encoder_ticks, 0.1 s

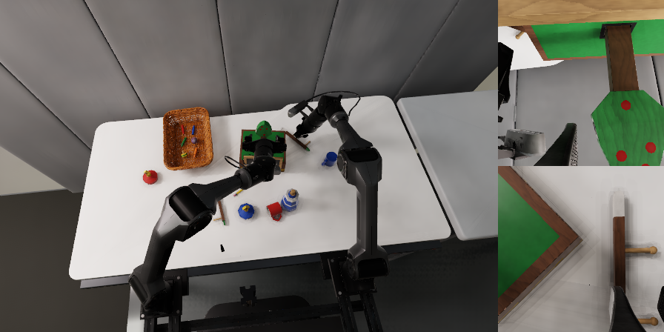R joints 1 141 -118 15 60 -41, 534 -229 64, 21 25 -94, 59 -80 -8, 28. L joints -52 125 -94 74 40 86, 450 -66 172, 83 -10 -56, 13 99 2, 82. Camera -80 21 982, 47 -3 -88, -9 -100 -1
2057,3658,706,2213,2731,1581,28,1453,3465,976,2894,2509,3026,82

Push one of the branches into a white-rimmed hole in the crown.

2050,3689,660,2237,2768,1546,29,1453,3465,976,2894,2509,3026,82
